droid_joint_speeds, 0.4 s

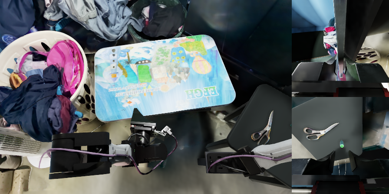R joints -62 115 79 -55 -16 -101, 182 -626 573, 24 15 -96, 62 -78 3, 49. L joints -84 112 32 26 -73 36, 193 68 592, 97 -8 -23, -23 -1 -97, 17. Camera 4 -8 1355, 32 5 -95, 2 -100 -5

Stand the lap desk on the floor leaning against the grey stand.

[0.19, -0.40, 0.00, -0.22, -0.03, 0.02, 0.38, 0.07, -0.34, 0.04, -0.24, 0.06, 0.14, 1.00]
